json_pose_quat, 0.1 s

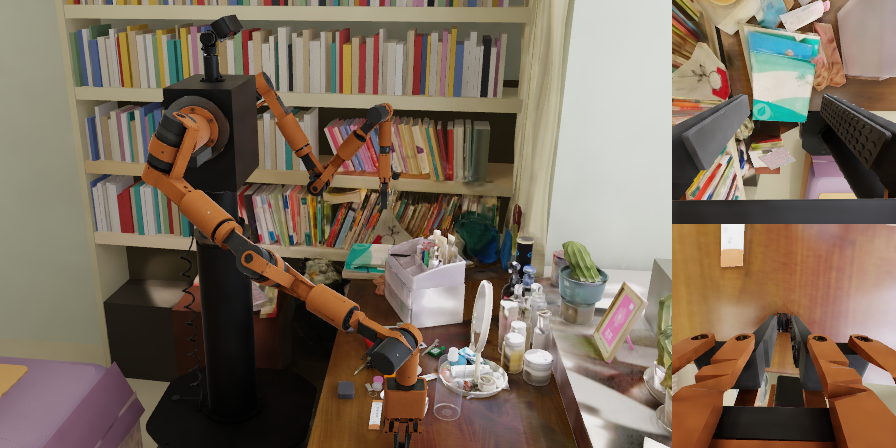R 540 -569 18, -2 26 -97, 100 8 1, 15. L 461 393 244, 2 0 -100, -1 -100 0, 73. Camera 525 -1773 964, -10 93 -34, 99 11 0
{"right": {"position": [0.540, -0.569, 0.018], "rotation": [0.095, -0.673, -0.728, -0.091], "gripper": 0.015}, "left": {"position": [0.461, 0.393, 0.244], "rotation": [0.001, 1.000, -0.004, 0.011], "gripper": 0.073}}

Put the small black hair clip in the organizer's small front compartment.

{"right": {"position": [0.535, -0.569, 0.031], "rotation": [0.093, -0.673, -0.728, -0.091], "gripper": 0.000}}
